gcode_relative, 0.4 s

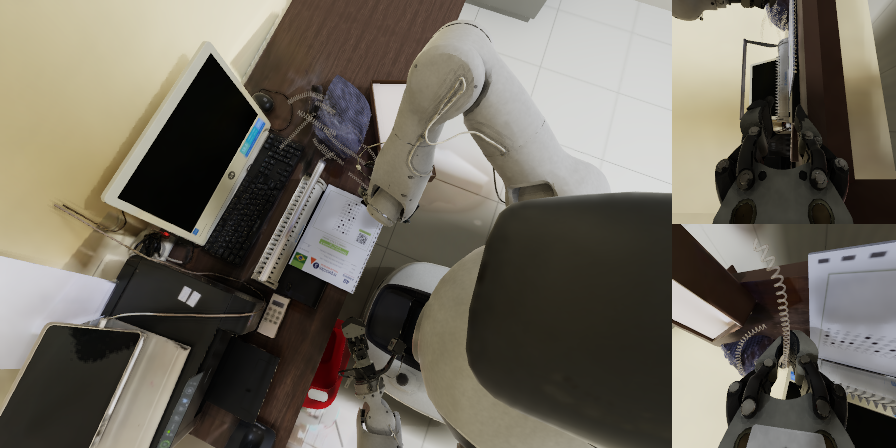R 316 -294 54, 25 -37 -89, 25 92 -31, 8. L 224 79 39, 62 -78 0, 1 0 -100, 26. Camera 275 53 960, 10 -23 -97, -92 -39 0

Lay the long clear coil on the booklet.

T1 G91 G1 X0.4 Y21.8 Z14.7 A4.0 B0.9 C-6.8 S0.0
T2 G91 G1 X0.0 Y0.0 Z0.0 A0.0 B0.0 C0.0 S26.7
